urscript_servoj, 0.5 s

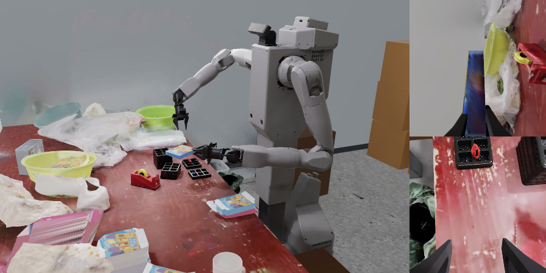R joints -48 -89 79 97 -32 6 56, 422 -456 159, 5 57 -82, 100 -10 0, 49. L joints -16 12 -14 -113 -81 -17 4, 513 46 207, 82 -57 0, 0 0 -100, 16. Camera 1049 1700 920, -32 -88 -34, -94 34 0
servoj([-0.8324, -1.5451, 1.3806, 1.6947, -0.5531, 0.1045, 0.9762]) # right
rq_move(115) # right
servoj([-0.2717, 0.2112, -0.2444, -1.9644, -1.4166, -0.2936, 0.0755]) # left
rq_move(210) # left

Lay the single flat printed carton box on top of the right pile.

rq_move(114) # right
servoj([-0.0890, 0.1244, -0.4590, -1.7861, -1.4783, -0.2987, 0.0732]) # left
rq_move(223) # left
